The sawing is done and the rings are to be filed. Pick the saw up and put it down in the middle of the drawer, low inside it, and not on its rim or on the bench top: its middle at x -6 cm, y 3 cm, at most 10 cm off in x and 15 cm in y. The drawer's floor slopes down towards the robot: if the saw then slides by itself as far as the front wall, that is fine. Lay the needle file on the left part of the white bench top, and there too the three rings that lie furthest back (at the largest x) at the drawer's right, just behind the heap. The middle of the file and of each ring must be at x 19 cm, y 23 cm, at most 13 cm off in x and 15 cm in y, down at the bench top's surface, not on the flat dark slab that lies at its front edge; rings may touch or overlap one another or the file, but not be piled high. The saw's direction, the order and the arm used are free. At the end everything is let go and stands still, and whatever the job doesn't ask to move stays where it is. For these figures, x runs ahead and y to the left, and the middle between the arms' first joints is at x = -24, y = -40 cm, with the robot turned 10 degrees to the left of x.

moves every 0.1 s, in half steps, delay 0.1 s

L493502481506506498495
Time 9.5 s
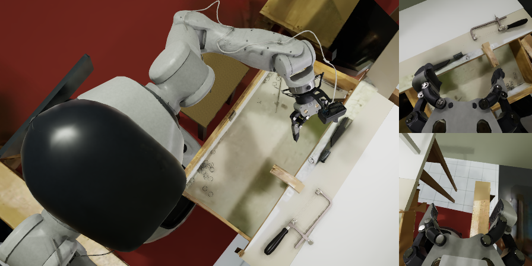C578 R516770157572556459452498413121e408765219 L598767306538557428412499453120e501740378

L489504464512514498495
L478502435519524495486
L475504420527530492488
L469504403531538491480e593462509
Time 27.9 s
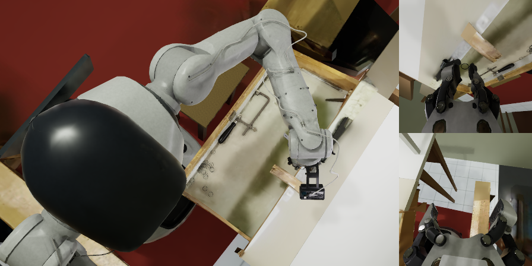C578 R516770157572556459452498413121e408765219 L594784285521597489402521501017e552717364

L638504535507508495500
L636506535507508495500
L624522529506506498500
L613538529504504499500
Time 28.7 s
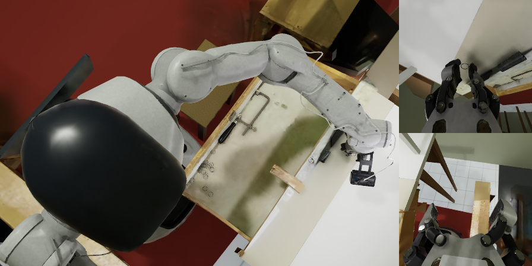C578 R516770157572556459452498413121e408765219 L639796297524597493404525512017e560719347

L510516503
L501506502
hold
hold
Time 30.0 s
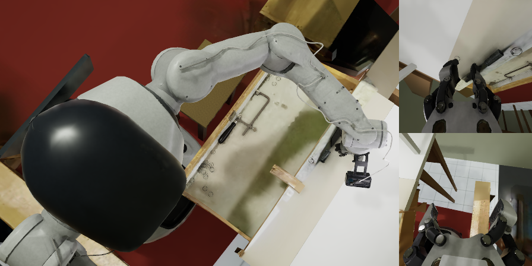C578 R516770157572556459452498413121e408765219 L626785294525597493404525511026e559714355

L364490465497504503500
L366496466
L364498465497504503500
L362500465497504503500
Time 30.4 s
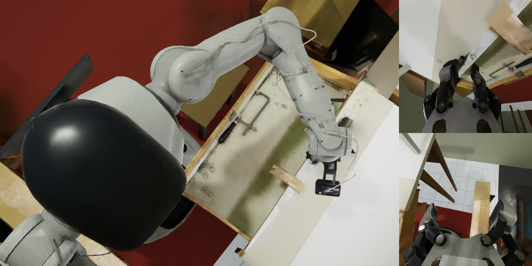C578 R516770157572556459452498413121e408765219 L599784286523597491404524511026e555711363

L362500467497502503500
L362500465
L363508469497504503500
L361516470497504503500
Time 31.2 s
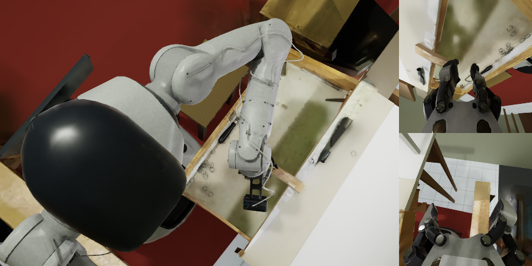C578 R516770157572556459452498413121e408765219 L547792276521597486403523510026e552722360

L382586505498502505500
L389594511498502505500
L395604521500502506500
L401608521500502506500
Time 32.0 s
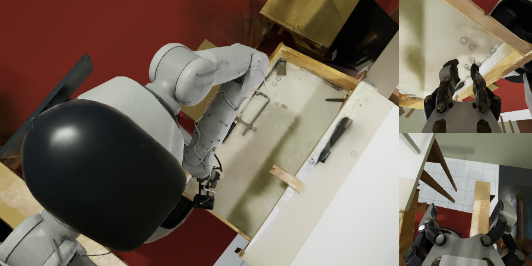C578 R516770157572556459452498413121e408765219 L515830277518597483402520510026e540742353

L496558489
L498540494
L499520498
L498508501
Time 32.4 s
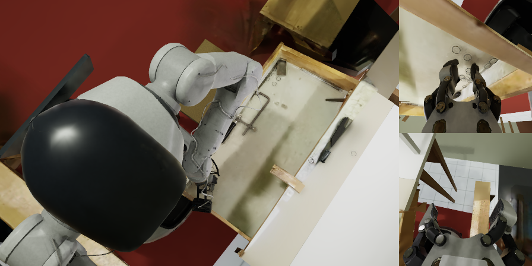C578 R516770157572556459452498413121e408765219 L515838275518597483403520510026e537746349

hold
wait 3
L492502490
L488504479
L493508481
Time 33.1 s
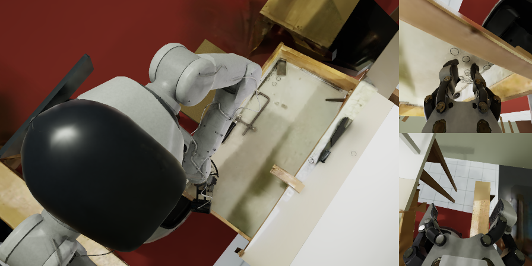C578 R516770157572556459452498413121e408765219 L513839274518597483402519510026e537747348

L502514489
L505514496
L503512497
L502506499
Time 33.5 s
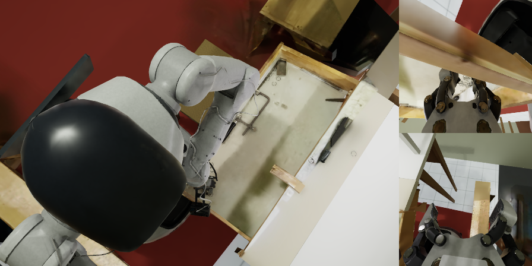C578 R516770157572556459452498413121e408765219 L513842272518597483402520510026e536748346

hold
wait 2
L500502500500500500495
L500502500500500500495
L500502500500502500495
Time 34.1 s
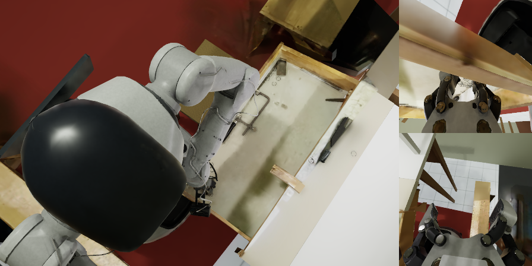C578 R516770157572556459452498413121e408765219 L513842271518597483403520510023e535749346

L501500502500502500495
L501500502500500500495
L499500503500500500495
L498500501500500500495
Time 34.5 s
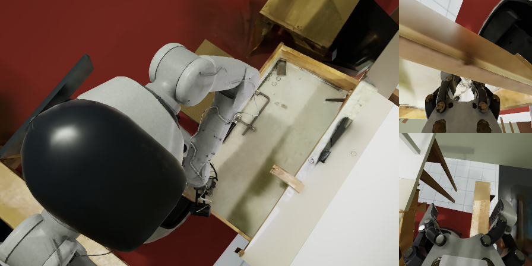C578 R516770157572556459452498413121e408765219 L513842272518597483403520511018e536748346

L500500500500500500495
L500500500500500500495
L500500500500500500495
L500494500500500500509
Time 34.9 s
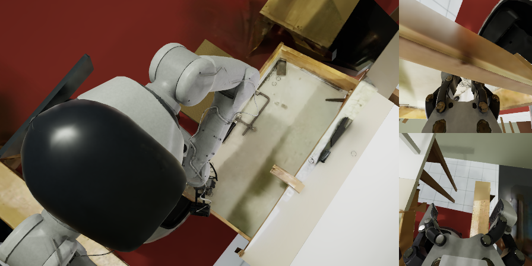C578 R516770157572556459452498413121e408765219 L513842272518597483403520511017e536748346

L499488503
L501478508
L506470515
L505472513
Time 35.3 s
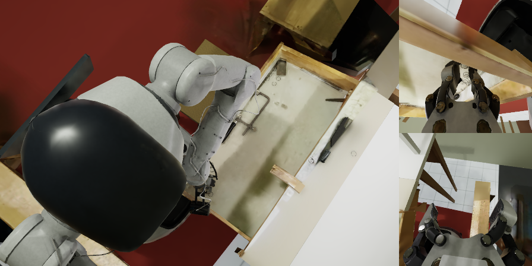C578 R516770157572556459452498413121e408765219 L513838274517597483402519511017e536747348

L503478508
L501488502
L502496499
hold
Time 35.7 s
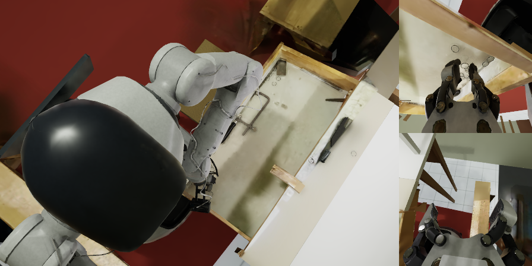C578 R516770157572556459452498413121e408765219 L513836275517597483402519511017e538745350

hold
L516480498
L529460498
L549428495
L559408493501500497500
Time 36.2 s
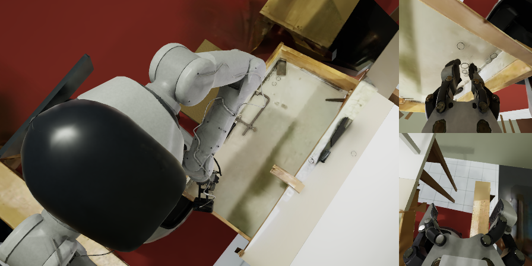C578 R516770157572556459452498413121e408765219 L517831276517597484402519511017e540743351

L572392488
L576384487499500498500
L588384491501500496500
L593386492
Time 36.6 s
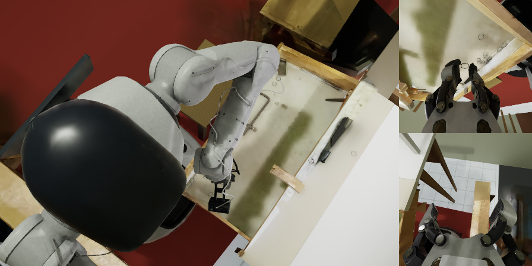C578 R516770157572556459452498413121e408765219 L532807275518598487403519512017e549731355

L603398496500500494500
L614408499500498494500
L625426505
L636438510500498494500e519432523
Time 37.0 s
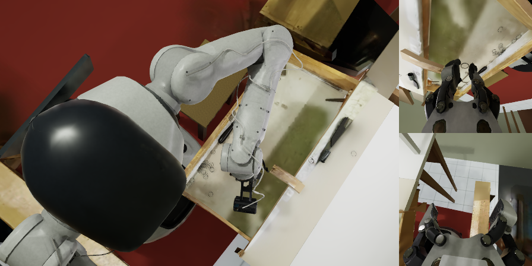C578 R516770157572556459452498413121e408765219 L552790276518597487403520512017e554719359

L642458516502498495500e513442517
L645470519502498495500
L643486524502496495500
L642496527502496495500
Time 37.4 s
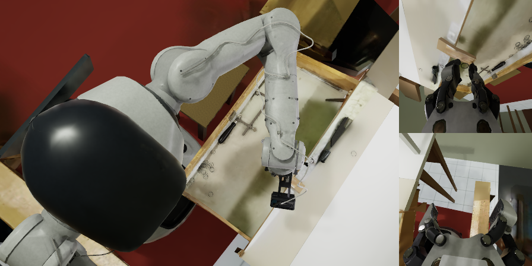C578 R516770157572556459452498413121e408765219 L576784279520597489403522513017e556710362

L640502527
L640500527503496497500
L639502526
L639504524501498497500
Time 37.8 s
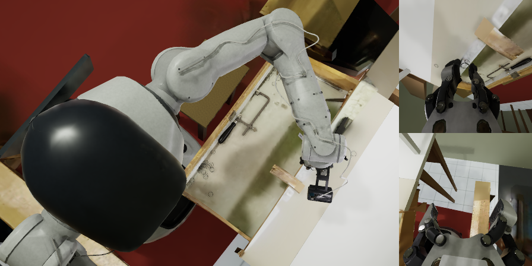C578 R516770157572556459452498413121e408765219 L604785285522597491404523513017e558710360

L627522526
L613536523501496497500
L583548518
L561552514
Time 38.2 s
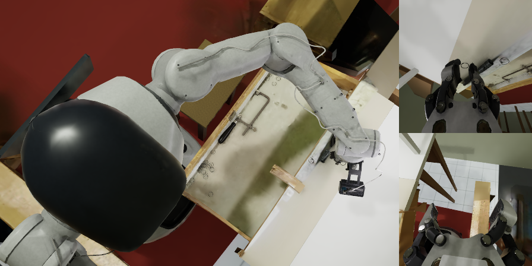C578 R516770157572556459452498413121e408765219 L630791289525597492404525512017e561713350

L536544512
L522532509
L510516503
L503504501
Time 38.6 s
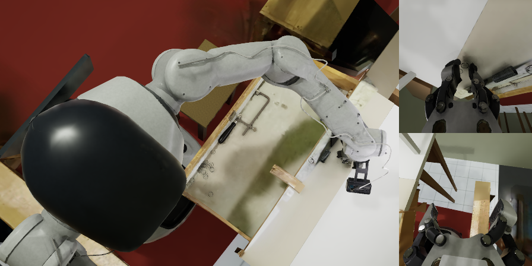C578 R516770157572556459452498413121e408765219 L635798291524597493404525512017e562716345

hold
hold
L500502500500500500514
L500502500500500500507
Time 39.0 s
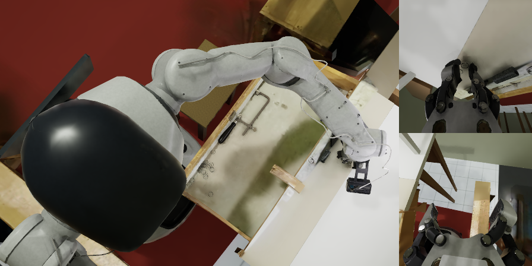C578 R516770157572556459452498413121e408765219 L635798291524597493404525512019e562716345

L488482496
L476462492
L447442483500502500500
L424432479500504500500
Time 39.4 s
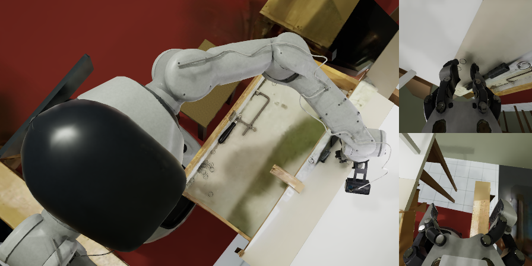C578 R516770157572556459452498413121e408765219 L630792290524597494404524511025e561714349

L394450473498508501500
L376470471497510499500
L363490474498510501500
L360496473499510503500
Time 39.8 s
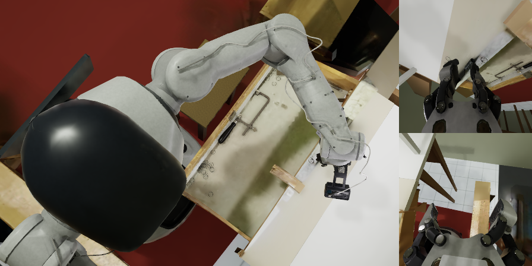C578 R516770157572556459452498413121e408765219 L610784286524597492404525515025e559710358

L361498474499510503500
L360498473499512503500
L359502475499512503500
L359506475499510503500
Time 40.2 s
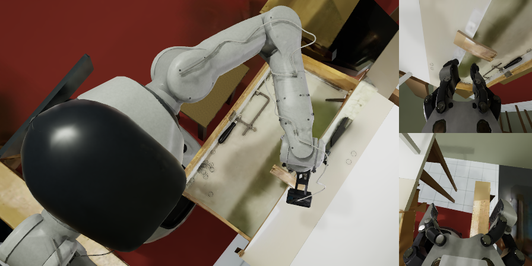C578 R516770157572556459452498413121e408765219 L583783280523597489405524520025e556710362

L360518479499510503500
L361530481497512503500
L364550488498512505500
L368564493499512504500
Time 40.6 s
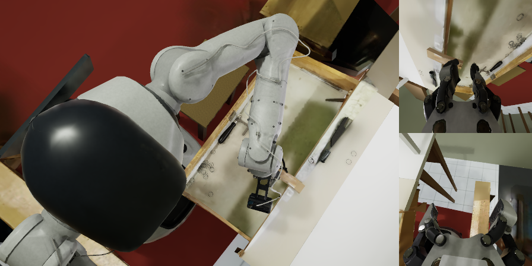C578 R516770157572556459452498413121e408765219 L557788276522597486407525526025e555715360

L377580500499510504500e492550471
L384592504500510506500e486552473
L399604509502510506500
L407612513499508504500
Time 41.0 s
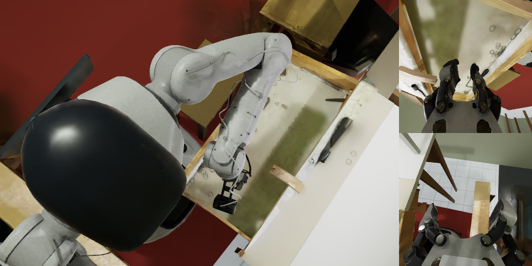C578 R516770157572556459452498413121e408765219 L535804275520597483408524532025e553726355

L427614510501506504500
L442616504503504503500
L472598493
L486584492
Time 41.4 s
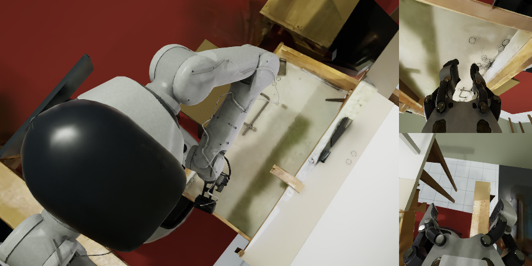C578 R516770157572556459452498413121e408765219 L522828274517597482409523536025e547737350

L498558490
L499540492
L501518496
L500506500
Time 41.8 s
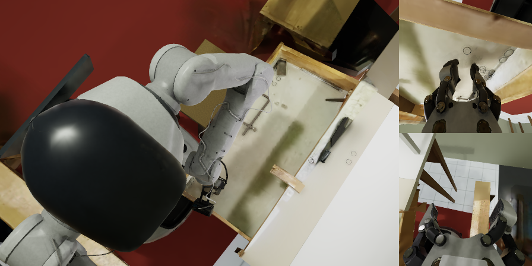C578 R516770157572556459452498413121e408765219 L522836272518597483409523535025e544742346

hold
hold
L485500482501502502500
L473500461
L479508461
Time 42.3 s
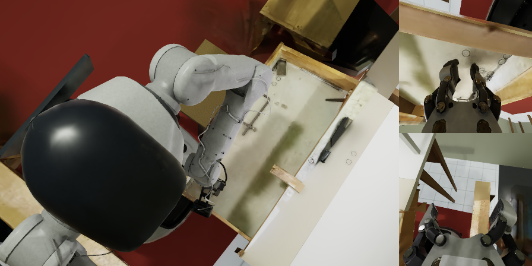C578 R516770157572556459452498413121e408765219 L520837271517597483409522536025e543743344

L494520477
L503520490
L501514496
L499506498
